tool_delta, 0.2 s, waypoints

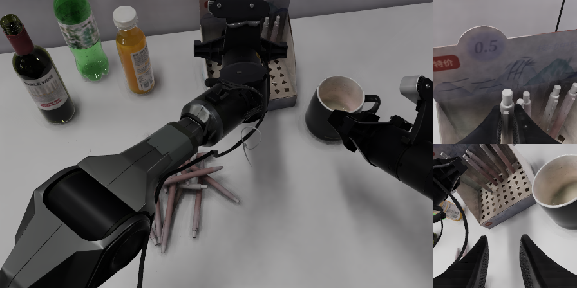R 184 524 337, -43 50 76, 78 63 3, 25. L 38 547 532, 1 43 90, 100 1 -2, 9. Camera 697, 0 87 50, 100 0 0

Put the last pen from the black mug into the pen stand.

R511523483514509445499 L511493512502502501491
